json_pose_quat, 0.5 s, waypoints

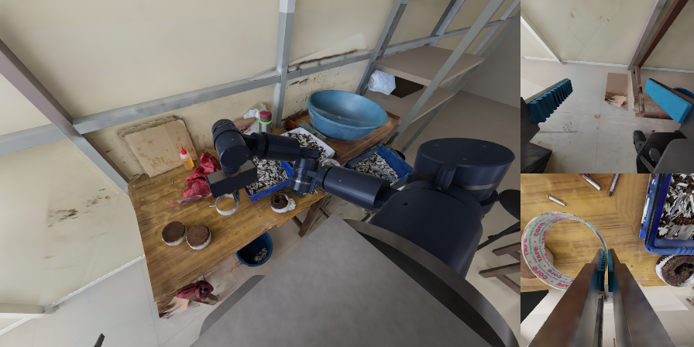R 467 -202 101, 0 0 -100, -18 -98 0, 4. L 414 424 -108, 72 -1 -69, 0 -100 1, 92. Base. Head -38 50. Camera 139 -50 656, 51 -41 -76, -62 -78 1
{"right": {"position": [0.467, -0.202, 0.101], "rotation": [0.000, -0.996, 0.090, 0.001], "gripper": 0.004}, "left": {"position": [0.414, 0.424, -0.108], "rotation": [0.006, 0.920, 0.002, 0.392], "gripper": 0.092}, "base": [0.000, 0.000, 0.000], "head": [-0.663, 0.870]}

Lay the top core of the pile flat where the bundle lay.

{"right": {"position": [0.465, -0.176, 0.097], "rotation": [-0.003, -0.998, 0.068, -0.010], "gripper": 0.000}, "base": [0.000, 0.000, 0.002]}
